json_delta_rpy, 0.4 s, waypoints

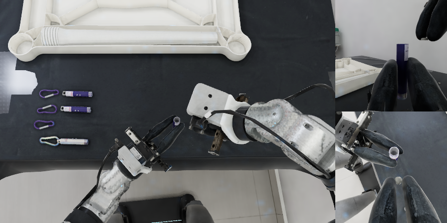R 267 -94 173, 24 51 -82, 90 -43 0, 8. L 278 -49 135, 55 -76 35, -81 -59 1, 11. Camera 149 -8 719, 26 -5 -96, -11 -99 3

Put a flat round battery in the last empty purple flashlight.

{"right": {"position": {"x": 2.5, "y": 10.6, "z": 2.4}, "rotation": {"roll": -0.1, "pitch": 0.0, "yaw": 1.0}, "grip": 0.06}, "left": {"position": {"x": -0.2, "y": 0.0, "z": 0.1}, "rotation": {"roll": -0.1, "pitch": 0.0, "yaw": 0.0}, "grip": 0.00}}
